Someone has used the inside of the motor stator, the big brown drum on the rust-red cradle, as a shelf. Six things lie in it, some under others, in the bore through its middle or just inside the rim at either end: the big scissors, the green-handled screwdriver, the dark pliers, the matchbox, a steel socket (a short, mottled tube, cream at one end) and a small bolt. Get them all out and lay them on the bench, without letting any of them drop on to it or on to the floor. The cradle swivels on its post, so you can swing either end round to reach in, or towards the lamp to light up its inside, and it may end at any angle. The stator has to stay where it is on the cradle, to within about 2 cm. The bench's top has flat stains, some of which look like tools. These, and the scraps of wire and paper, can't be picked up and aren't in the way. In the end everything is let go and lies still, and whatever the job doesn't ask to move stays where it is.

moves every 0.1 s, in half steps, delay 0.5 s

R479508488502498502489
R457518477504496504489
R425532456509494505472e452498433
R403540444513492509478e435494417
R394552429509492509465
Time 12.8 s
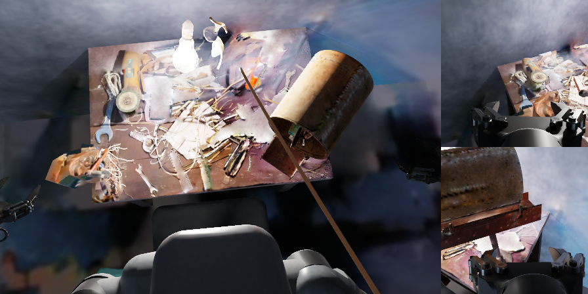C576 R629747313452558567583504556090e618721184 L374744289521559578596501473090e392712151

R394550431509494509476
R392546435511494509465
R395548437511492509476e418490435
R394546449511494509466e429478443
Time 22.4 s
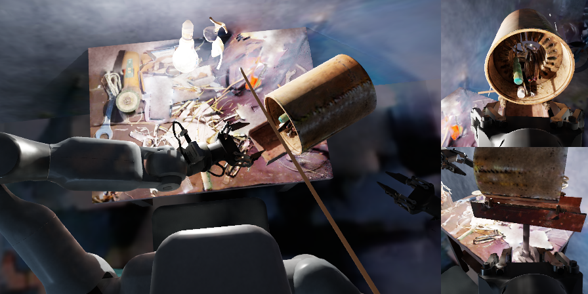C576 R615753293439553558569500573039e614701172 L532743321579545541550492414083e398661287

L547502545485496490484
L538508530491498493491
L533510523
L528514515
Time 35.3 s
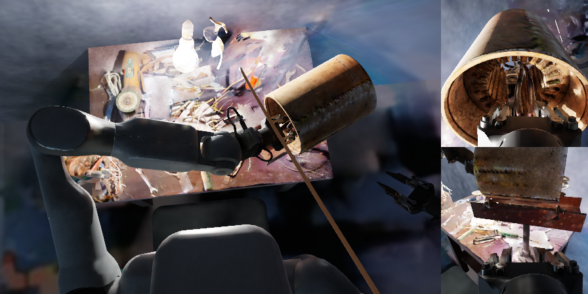C576 R615753293439553559569499573039e614701172 L560746331577546544547505412035e422673302

L479470490496502498490
L473464489493502493490e446510486
L483470494497500494490e461516490
L501482494
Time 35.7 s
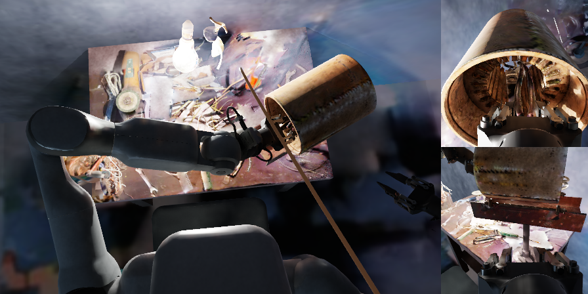C576 R615753293439553559569499573039e614701172 L559746331577547544547505412035e420673301

L509486493
L508488497
L508488497
L508488497
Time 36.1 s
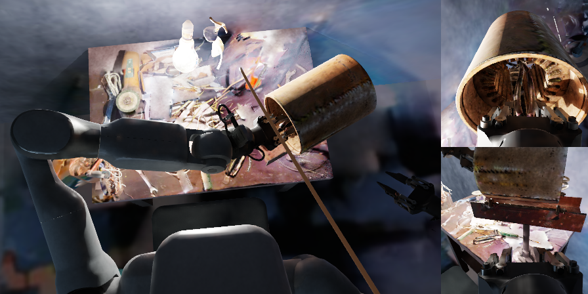C576 R615753293439553559569499573039e614701172 L554743330577548542548501412035e415673299

L508488497
L508488497
L508488497
L504492498
L502494498
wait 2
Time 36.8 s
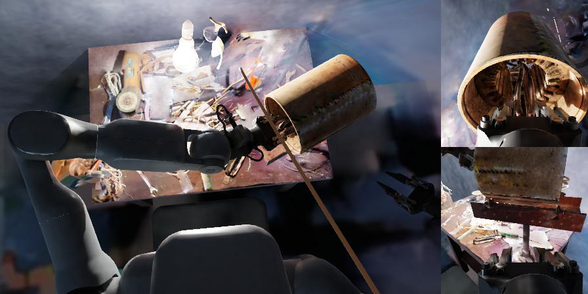C576 R615753293439553559569499573039e614701172 L555743330577548542547501412035e414674299

hold
hold
hold
hold
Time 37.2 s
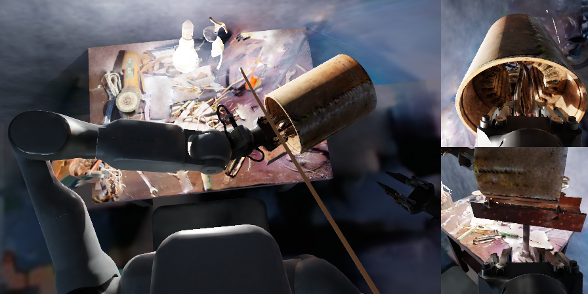C576 R615753293439553559569499573039e614701172 L555742329578547542547501412035e414674299

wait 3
L475500489498502498490
L451500477
L411506459496504498490
L389508440496506498490
L378510431494506501490
L383510422494510501490
L390512415496512500490
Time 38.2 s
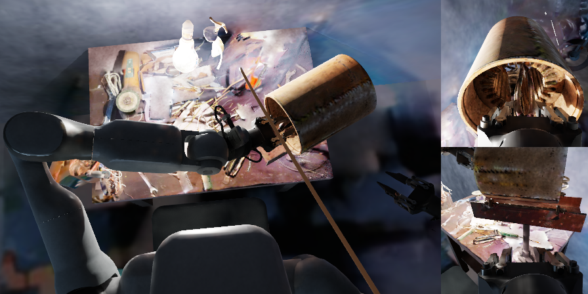C576 R615753293439553559569499573039e614701172 L550741328578546541547500412035e407673296

L394516413498514500490
L431544407498518500490
L462568412496516500490
L494598410494518503490
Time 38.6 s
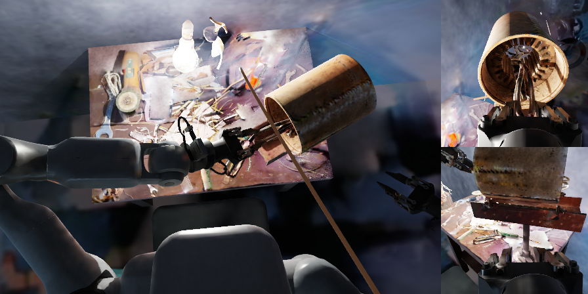C576 R615753293439553559569499573039e614701172 L528741316581546536541498409035e386673281

L511614414494518503490
L522622427494516503490
L522624445494512505490
L530624481494506505490
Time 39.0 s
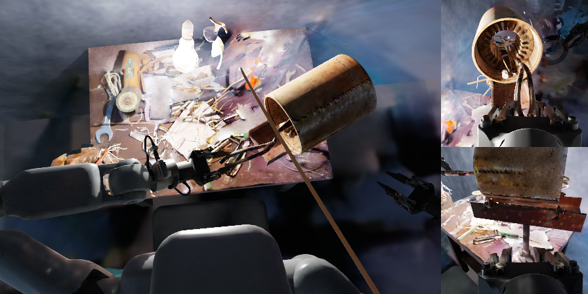C576 R615753293439553559569499573039e614701172 L513748299585546527531499405035e372677266

L535624510495500507490
L540626538497496506490
L546622549499496506490
L545622557499492508490e598554564
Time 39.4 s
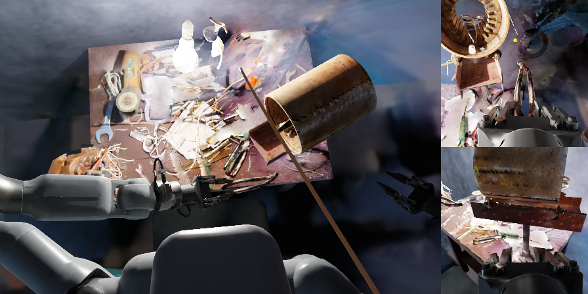C576 R615753293439553559569499573039e614701172 L517770285587547517519499402035e377688275

L543618562499490506490e605546557
L541618566499490508490
L536622572499486508490
L537608576501484506490
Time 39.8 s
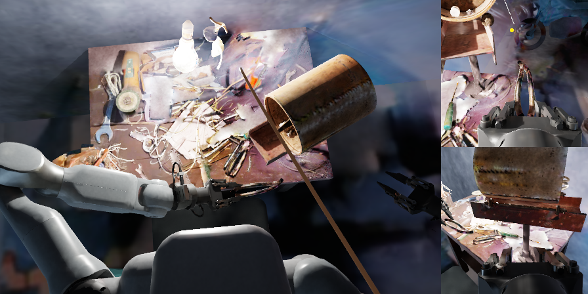C576 R615753293439553559569499573039e614701172 L525793290585550516520498402035e392701288

L537600576503484506490e588552516
L524574552502490504490e574528514
L509554523
L494546505
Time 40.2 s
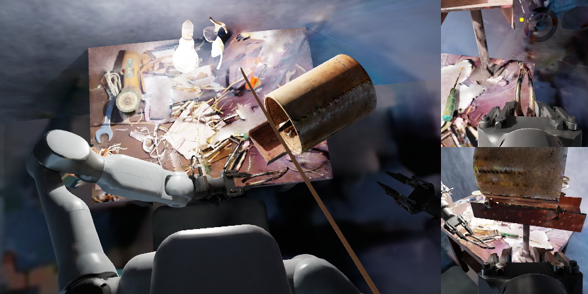C576 R615753293439553559569499573039e614701172 L535816304581554522528498404035e410712297

L496540496
L499524494e516506502
L499512494e513498505
L497506494
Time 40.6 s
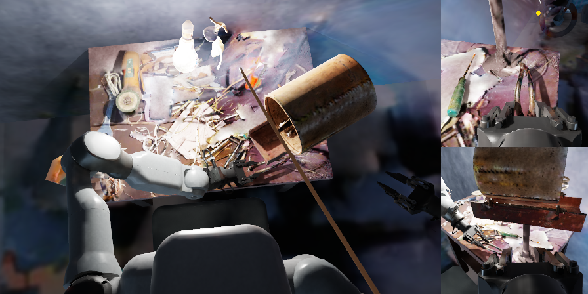C576 R615753293439553559569499573039e614701172 L540830315579555529535501406035e422721299

L496506496
L496506496
L496506496
L496506496
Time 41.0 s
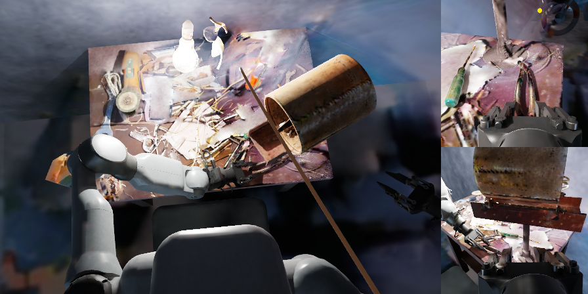C576 R615753293439553559569499573039e614701172 L540834315579555529535500406035e424723299

L496506496
L496506496
L496506496
L496506498
L498506498
L498504498
L498504496
L498504496
L498504498
L498504498
L498504498
L498504498
L498504498
L498504498
L498504498
hold
L498502500498498502515
L498502500498498502515
L500498500500500500513
L504496500
L504496498
L504496498
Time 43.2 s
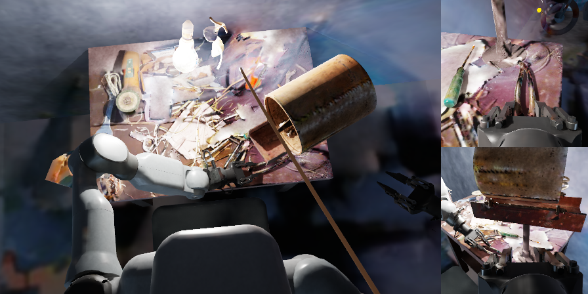C576 R615753293439553559569499573039e614701172 L540834315578556529535500406036e425723299

L504496500
L491468495
L479440488
L468408487
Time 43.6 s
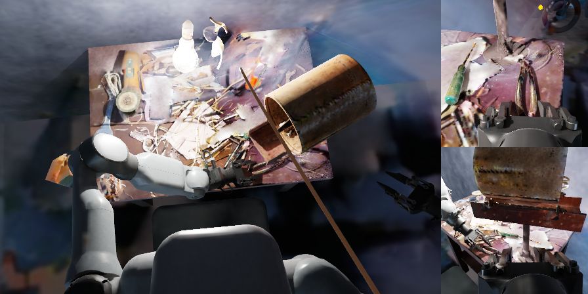C576 R615753293439553559569499573039e614701172 L540835315577556529535500406048e423721299

L468392483
L464374480e444398500
L459364478e439388493
L466358484
L474358487
L489352495
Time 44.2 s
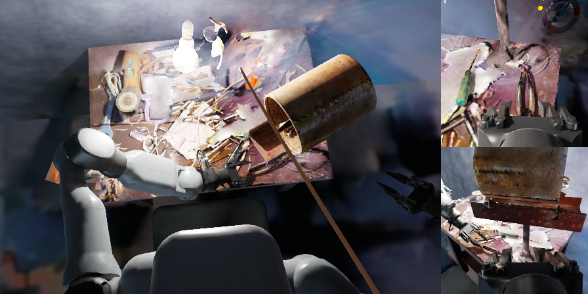C576 R615753293439553559569499573039e614701172 L532821312577557529535500406048e416710300

L498348502
L509346509503500494500
L513348513503498492500
L535356524506490483492
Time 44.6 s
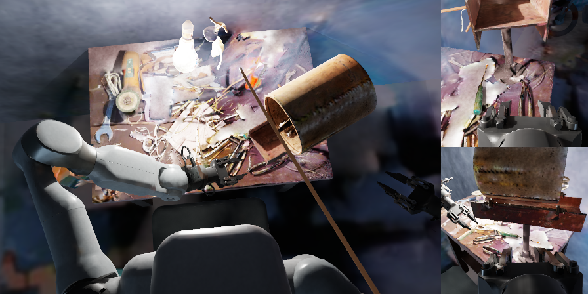C576 R615753293439553559569499573039e614701172 L523796309576558529536500407048e404690297

L553364539509480475492
L554396530508482477489
L547420525506486481494
L530454513505492487500
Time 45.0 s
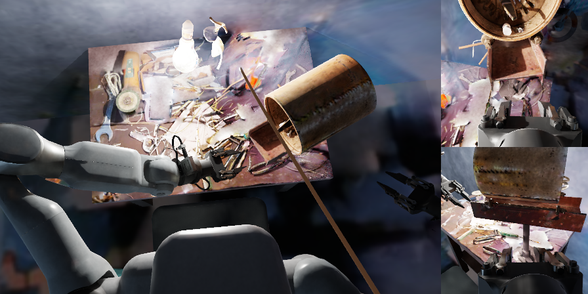C576 R615753293439553559569499573039e614701172 L523766312577555531539499408048e396672290

L516478500503498494500
L508490495
L508488497
L506488499
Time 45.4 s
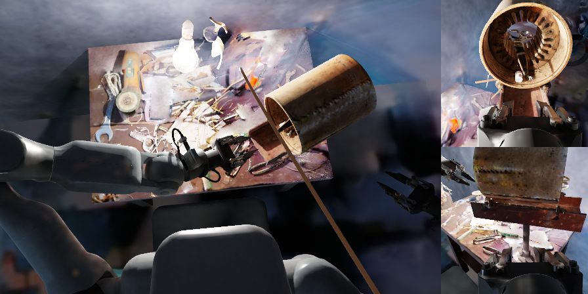C576 R615753293439553559569499573039e614701172 L530749319578545543549497413037e395668288

L506488499
L506488499
L506488499
L506488499
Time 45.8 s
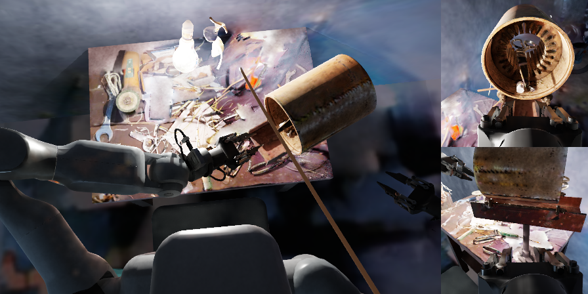C576 R615753293439553559569499573039e614701172 L531748319579543544550497414037e396668288

L506492499
L504494500
hold
hold
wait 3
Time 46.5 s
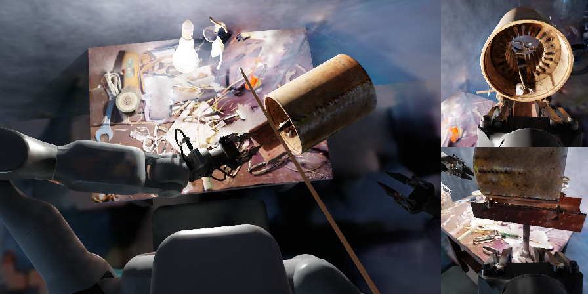C576 R615753293439553559569499573039e614701172 L532747319579542544550497413037e397669290

hold
L513512511510500497500
L527524523519502494500
L538548538525500491490
L548556553531498491490
L545552541520500496493
L534536533510500499500
L529516529e520540514
L531514523e515542510
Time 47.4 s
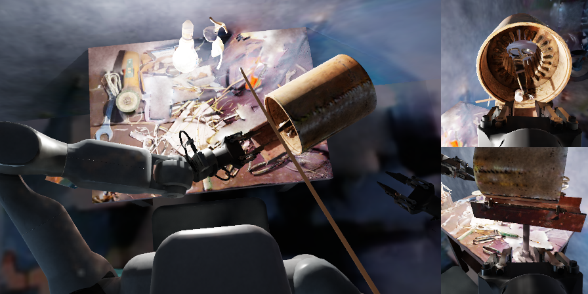C576 R615753293439553559569499573039e614701172 L538748323582531548549506413034e402674294

L531508523
L532508521
L518508514
L505506508e498518500
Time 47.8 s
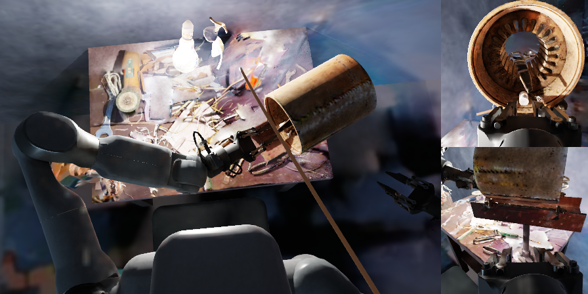C576 R615753293439553559569499573039e614701172 L546756329583524551549514414028e412683300

L498504504e494514499
L498502504
hold
hold
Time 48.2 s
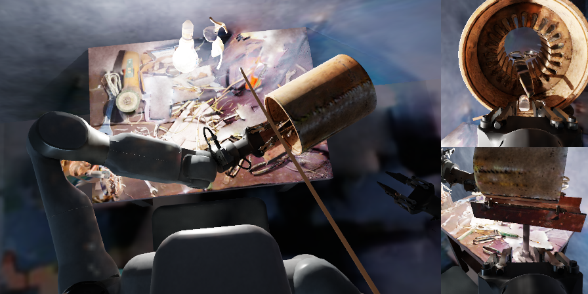C576 R615753293439553559569499573039e614701172 L552757332583524551549514414028e415688302

L498502502500498500472
L498502500500498500472
L500500500500500500483
L500502500500500500483
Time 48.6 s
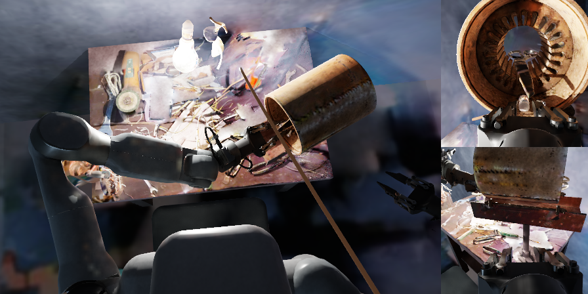C576 R615753293439553559569499573039e614701172 L552757333583524551549514414028e415690302

L500502500500500500483
L485496492
L470492483
L459490478
